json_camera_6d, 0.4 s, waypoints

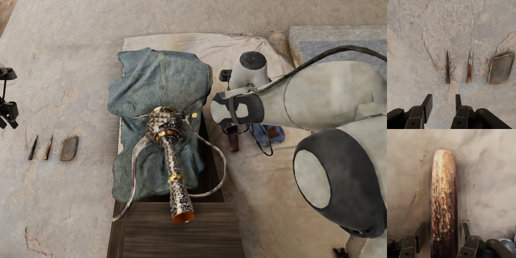R 148 -66 948, 0 32 95, 100 -3 2, 54. L -639 -15 819, 4 71 70, 100 -2 -4, 37. Camera 872, -4 -39 -92
{"right": {"position": [0.148, -0.066, 0.948], "rotation": [-0.038, -0.946, 0.322, 0.999, -0.034, 0.016], "gripper": 0.054}, "left": {"position": [-0.639, -0.015, 0.819], "rotation": [0.021, -0.699, 0.715, 0.999, -0.015, -0.044], "gripper": 0.037}}

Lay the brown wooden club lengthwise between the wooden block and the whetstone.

{"right": {"position": [0.148, -0.066, 0.948], "rotation": [-0.035, -0.946, 0.322, 0.999, -0.032, 0.017], "gripper": 0.000}, "left": {"position": [-0.639, -0.016, 0.819], "rotation": [0.020, -0.699, 0.714, 0.999, -0.016, -0.043], "gripper": 0.037}}
